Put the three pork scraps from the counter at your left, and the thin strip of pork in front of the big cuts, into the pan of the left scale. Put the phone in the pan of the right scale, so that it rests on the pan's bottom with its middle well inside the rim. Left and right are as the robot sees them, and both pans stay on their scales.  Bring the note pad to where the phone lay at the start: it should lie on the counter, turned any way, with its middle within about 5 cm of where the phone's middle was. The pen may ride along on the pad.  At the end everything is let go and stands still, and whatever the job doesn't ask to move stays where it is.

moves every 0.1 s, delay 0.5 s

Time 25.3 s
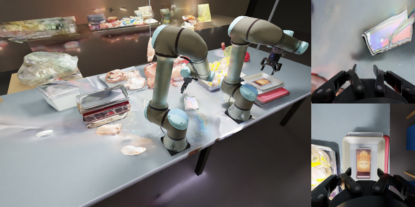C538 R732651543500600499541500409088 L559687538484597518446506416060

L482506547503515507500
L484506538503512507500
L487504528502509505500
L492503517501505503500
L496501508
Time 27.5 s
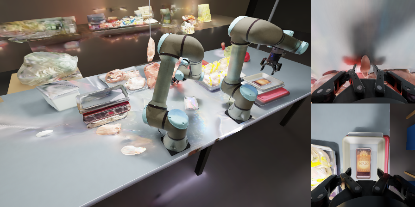C538 R732651543500600499541500409088 L546699582479591537412499453060

L500499500500500500470
L505489491500500500470
L509479482
L510462473
L506453472500498500490
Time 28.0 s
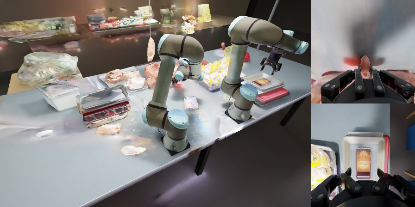C538 R732651543500600499541500409088 L546700582479591537412499453030

L493444480500496500490
L482444490500494500490
L474443498500493499490
L474442499501492499490
L474441498501492499490
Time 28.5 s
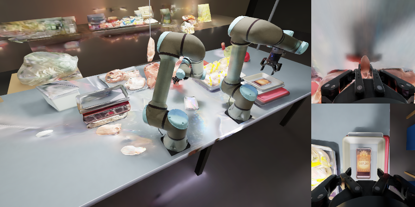C538 R732651543500600499541500409088 L549688574479591537412499452030

L473442498500493500490
L483462499500496500490
L493484500
hold
hold
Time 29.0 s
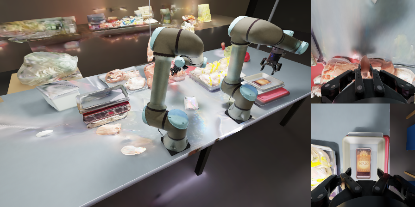C538 R732651543500600499541500409088 L539663571476591534418500443030

hold
L490500499500497500490
L462500495500490500490
L423501486499479499490
L387501472499468499490
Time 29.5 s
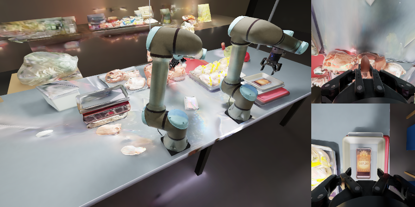C538 R732651543500600499541500409088 L535653571475591533420500440030

L362502455499460499490
L349501437500455500490
L402501454500470500490
L404500442500469500490
L397501425499464500490
L409500433500469500490
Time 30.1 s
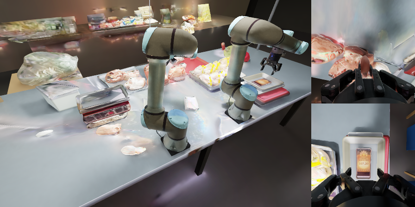C538 R732651543500600499541500409088 L498654563466591522446500416030

L424500430500471501490
L428500422500470501490
L414499399499462502490
L441499420500471501490
L466499448500482501490
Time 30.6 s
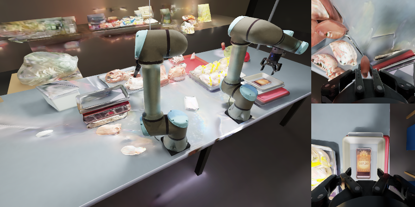C538 R732651543500600499541500409088 L447654533460591499501500400030

L485500476500492500490
L497501494
hold
hold
hold
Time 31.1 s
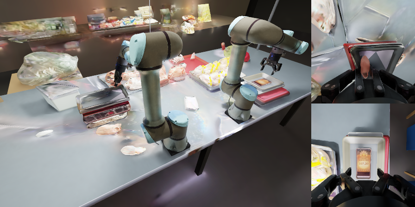C538 R732651543500600499541500409088 L419654500462591482542500409030

L500506500
L500511500
L500515500
L500515500
L500516500
L500516500
L500513500
L500510499
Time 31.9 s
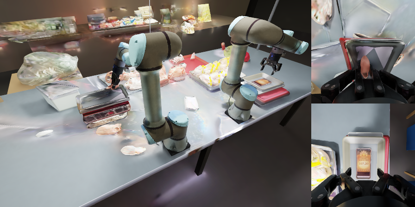C538 R732651543500600499541500409088 L419657498462591481544500410030

L500506499500500500517
L500503499500500500517
L500501500500500500517
L500501500500500500512
L500487499
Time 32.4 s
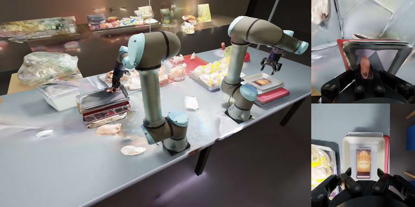C538 R732651543500600499541500409088 L419662498462591481544500410030

L500473499
L497457492498504498537
L495452485497508497537
L493451474495514495536
L493454470495517494524
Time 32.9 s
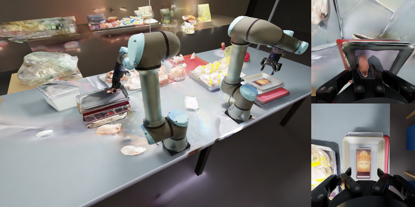C538 R732651543500600499541500409088 L419663498462591481544500410047

L494472479496512496511
L497488492499505498500
hold
hold
hold
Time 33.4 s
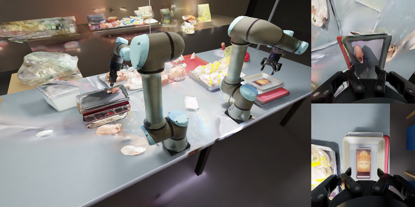C538 R732651543500600499541500409088 L416643490464592482530492405083

hold
L499502495
L496509481500502497500
L494518460501504495500
L493526441502507492500
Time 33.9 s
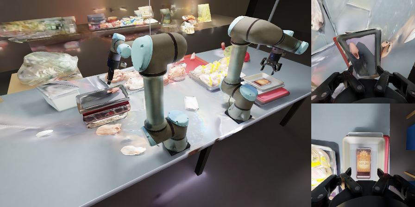C538 R732651543500600499541500409088 L416640488465592482526491404083

L495532427503509492500
L499536420503510492500
L506536418504511493500
L512535421505511494500
L516531427506511495500
L518527438505510497500
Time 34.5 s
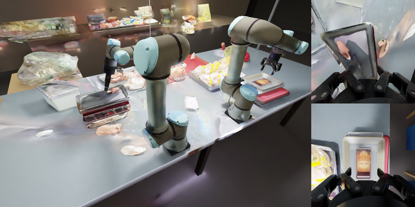C538 R732651543500600499541500409088 L413648470472595486517491402083

L516520453504508499500
L512513472503505500500
L506505488
L502501497
hold
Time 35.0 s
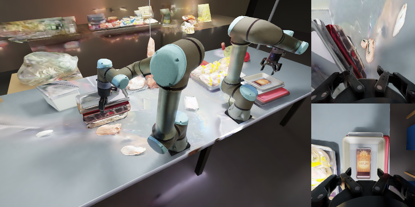C538 R732651543500600499541500409088 L417663435479598498500498400083

hold
hold
hold
L499513500
L498541499
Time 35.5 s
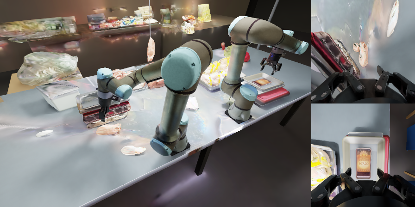C538 R732651543500600499541500409088 L420667428479598501496500400083

L500566496499498500500
L503561494
L503533495
L501509498
hold
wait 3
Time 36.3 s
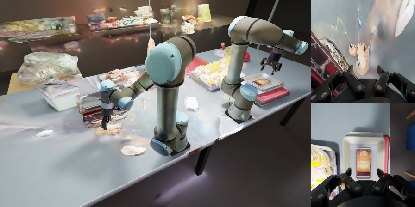C538 R732651543500600499541500409088 L420686427479598500497500400083

L499506500
L498511500501500499500
L498515500
L498514499
L498514500
L497514500
L498515500
L498515500
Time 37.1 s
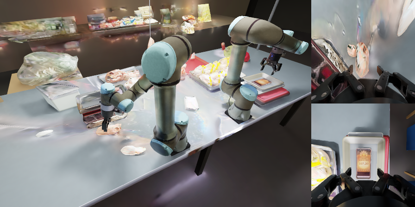C538 R732651543500600499541500409088 L419689427480598501497501400083

L498515500
L498514500
L498512500
L499509500
L499505500500500500460
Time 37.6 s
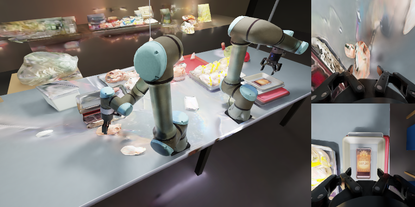C538 R732651543500600499541500409088 L418696427480598501497501400083

L500502500500500500460
L500500499500500500460
L501500499499500500460
L501500499499500500460
L501500500500500500460
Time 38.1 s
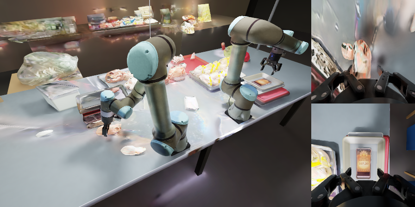C538 R732651543500600499541500409088 L417700427480598501497501400083

L501500500500500500460
L500500500500500500460
L500486500
L500471500
L499450501
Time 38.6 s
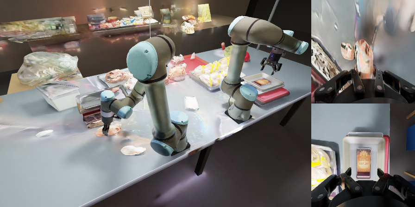C538 R732651543500600499541500409088 L417700427480598501497500400051

L498441501500500500460
L498434501500500500460
L498434501501500501460
L498434500
L498435500
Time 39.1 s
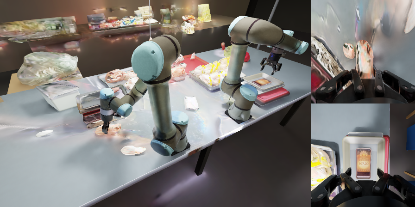C538 R732651543500600499541500409088 L418692426480598500497500400048

L499458501
L499482501
hold
hold
hold
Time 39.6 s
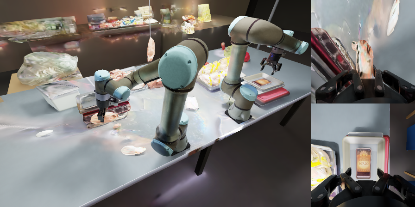C538 R732651543500600499541500409088 L417663426480598501497501400048

L495498505499498500490
L482494519499494499490
L465488540500488499490
L451487560500483499490
L445489575500480500490
L444493584499479500490
L449498586500479500490
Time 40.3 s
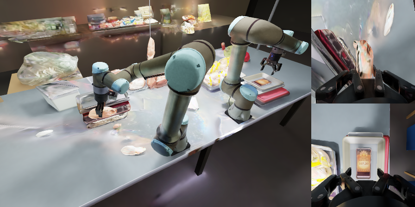C538 R732651543500600499541500409088 L415658428480598500500500400048

L458503580500480501490
L470506565500484501490
L482505543499490501490
L492502520499496500490
L498500505
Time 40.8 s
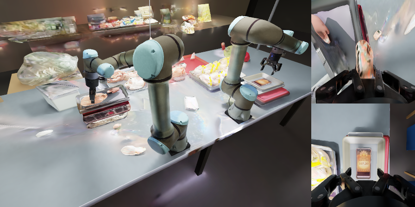C538 R732651543500600499541500409088 L392653462482598494530500405048

hold
hold
hold
L499504500
L499509500
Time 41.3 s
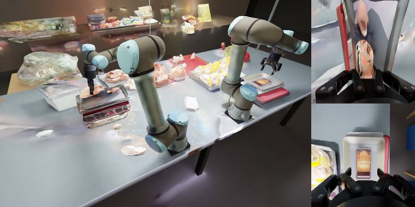C538 R732651543500600499541500409088 L384655480482598491544500410048

L499513500
L500514500500500501490
L500514500
L501514500
L501512500
L501510500
L500505500500499500517
L500503500500499500517
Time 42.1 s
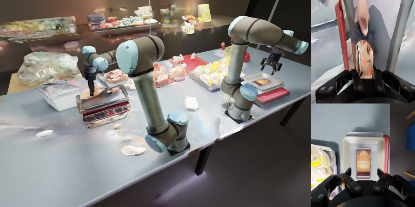C538 R732651543500600499541500409088 L384660480481598491544500410048

L500501500500500500517
L500500500500500500514
L500488500
L501476500
L502459499500501500500
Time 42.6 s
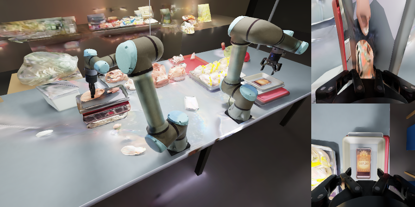C538 R732651543500600499541500409088 L384663480481598491545500411051

L504451497500502500500
L503465498
L502484499
hold
hold
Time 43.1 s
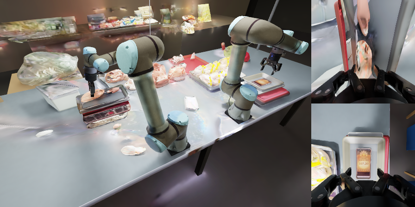C538 R732651543500600499541500409088 L384656480481598490545500411065

L503498499501501501500
L510496494501504501500
L520495486501509502500
L530493478500513503500
L539494471500517505500
L546496465500519505500
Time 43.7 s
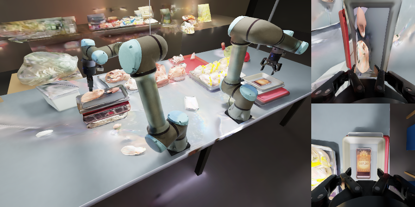C538 R732651543500600499541500409088 L385647479481598491543500410065

L551500461500521506500
L553505458500522507500
L554511456500523507500
L552516456499522507500
L549520458499520507500
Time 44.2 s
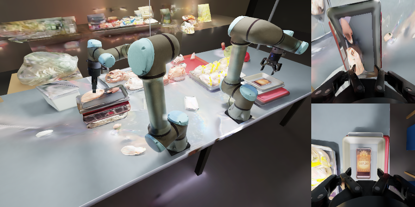C538 R732651543500600499541500409088 L399645469474597496523503403065

L543522463499518507500
L535521468499515506500
L526517477499511505500
L516512485499507503500
L507505493499503502500
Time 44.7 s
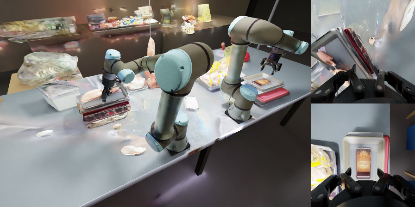C538 R732651543500600499541500409088 L423650449464593507488503401065

L502502498
hold
hold
hold
hold
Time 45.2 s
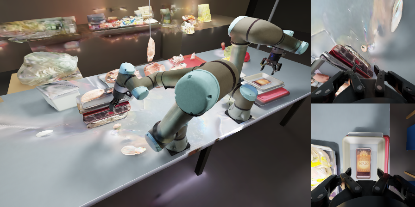C538 R732651543500600499541500409088 L434657439460591512472500404065

L499506500
L496518502
L494536504500499500500
L494551504500498499500
L497558501
L500558496500498500500
L504552492
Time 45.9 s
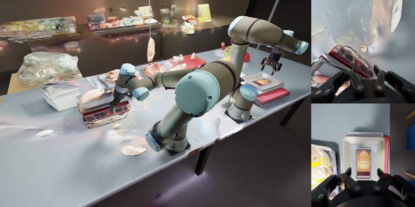C538 R732651543500600499541500409088 L433659440459590512472500404065

L506541491500498500500
L505526494
L503511497
L501503499
hold
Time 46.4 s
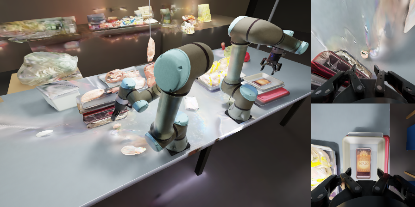C538 R732651543500600499541500409088 L432683439459590511475500403065

hold
hold
hold
L498504502500503500500
L497508504500506500500
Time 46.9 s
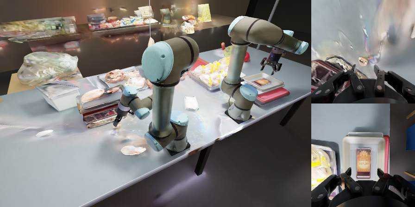C538 R732651543500600499541500409088 L434689438459591510476500403065

L496512504500506500500
L496511504
L495512503
L495512502
L494512502
L494512502
L495510503
L496508502
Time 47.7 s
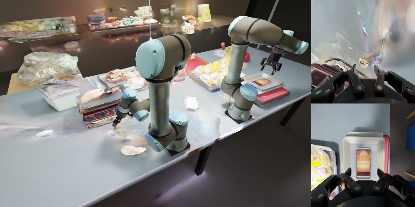C538 R732651543500600499541500409088 L432694439460591513470500405065

L497504501500500500460
L498501501500500500460
L499499501500500500460
L500500501500500500460
L499500501500500500466
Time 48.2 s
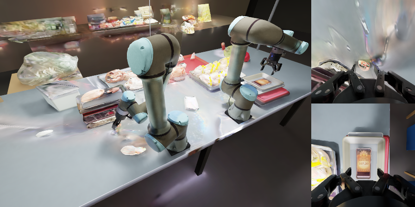C538 R732651543500600499541500409088 L430699440460591513470500405065

L499500501500500500468
L500485500500500500468
L500470500500500500468
L499449501
L499442501
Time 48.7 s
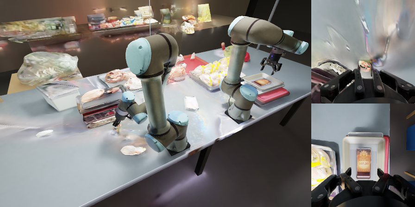C538 R732651543500600499541500409088 L430699440460591512470500404033

L500435500
L500435500
L500435501
L499435501
L500459500
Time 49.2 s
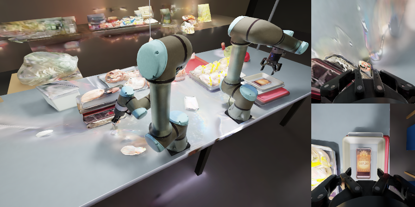C538 R732651543500600499541500409088 L429685440460591512470500404033

L500482500
hold
hold
hold
L497499503500502500490
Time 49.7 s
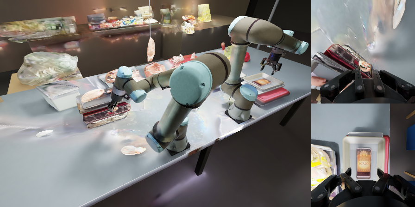C538 R732651543500600499541500409088 L429657440459591513470500404033

L490496509500505499490
L479492518499510498490
L467489526499514498490
L457490531499518498490
L448492533500520499490
L442495532500521499490
L440499529501521500490
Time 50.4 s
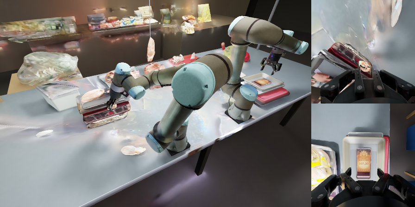C538 R732651543500600499541500409088 L426655443461591514465500406033

L441502524501519501490
L448506518501517502490
L458506512501513502490
L473505507501509501490
L487502503501504500490
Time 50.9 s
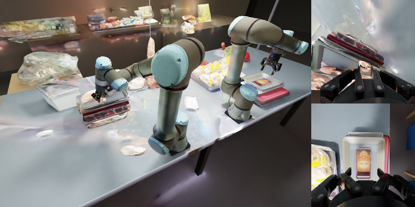C538 R732651543500600499541500409088 L403652457469592525438500422032

L496501501
hold
hold
hold
L500505500
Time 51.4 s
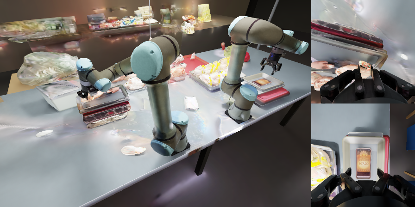C538 R732651543500600499541500409088 L387654463473591532424500435032

L500510499
L500513499500499501490
L501514499
L501514500
L501515500
L500513500
L500510500
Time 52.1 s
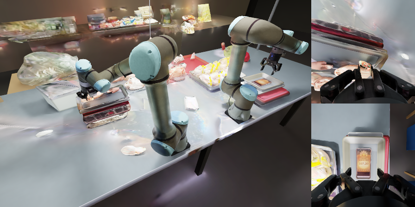C538 R732651543500600499541500409088 L386656463473591532424500435032

L500505500500500500518
L501503500500500500518
L501501500500500500518
L501501500500500500512
L501487499
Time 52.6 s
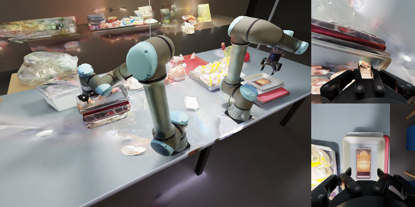C538 R732651543500600499541500409088 L386662463472590532425500434032

L501473499
L503454492499498498521
L506447485498496496521
L505462487498497497521
L502483494499499499508
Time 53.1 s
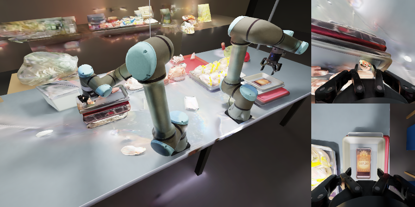C538 R732651543500600499541500409088 L387662463472591532425500434050

hold
hold
hold
L506508487499497497500
L524532454495489489500
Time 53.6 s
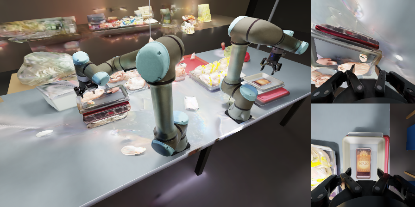C538 R732651543500600499541500409088 L388646459474592529427501432071

L553561411490479478500
L586579378485470468500
L565553414489478477500
L583551413488476475500
L606550409487473472500
L595543421489477476500
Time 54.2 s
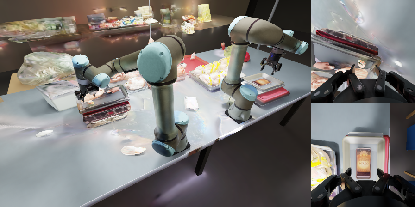C538 R732651543500600499541500409088 L396656444483596521436505424070

L590529440490480479500
L585522452490483480500
L588521452490482479500
L540508480496492491500
L510502495
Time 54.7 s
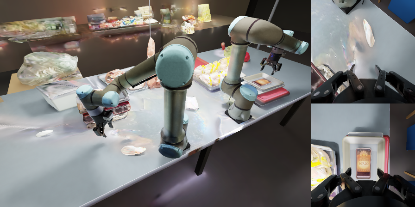C538 R732651543500600499541500409088 L439682399523597501477507403070

hold
hold
hold
L502503504500503500500
L504506508500505500500
